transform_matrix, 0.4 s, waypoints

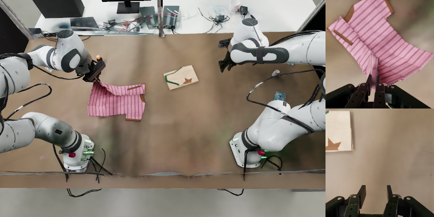R 429 -418 210, 1 0 -100, 26 -97 0, 44. L 344 387 236, 0 -3 -100, -82 58 -2, 12. Camera -267 -25 1099, 43 1 -90, -1 -100 -2
right matrix: 0.967 0.255 0.007 0.429 0.255 -0.967 0.001 -0.418 0.008 0.001 -1.000 0.210; gripper: 0.044
left matrix: -0.579 -0.815 0.001 0.344 -0.815 0.579 -0.030 0.387 0.024 -0.018 -1.000 0.236; gripper: 0.012

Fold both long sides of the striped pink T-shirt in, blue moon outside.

right matrix: 0.967 0.255 0.008 0.429 0.255 -0.967 0.000 -0.418 0.008 0.002 -1.000 0.210; gripper: 0.043
left matrix: -0.749 -0.662 0.005 0.357 -0.662 0.749 0.007 0.420 -0.008 0.002 -1.000 0.187; gripper: 0.000
